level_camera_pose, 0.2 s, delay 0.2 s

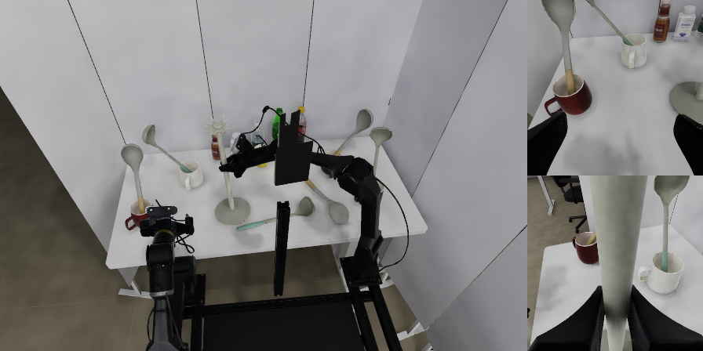R -141 799 828, -90 42 9, 12 4 99, 18. L -296 830 624, -17 47 87, 99 9 14, 100. Camera 1044, 0 71 70, 100 0 0
R465700457410542509512504599018 L426707406483547587599509514100

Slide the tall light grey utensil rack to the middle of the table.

R485694474408537513514501599000
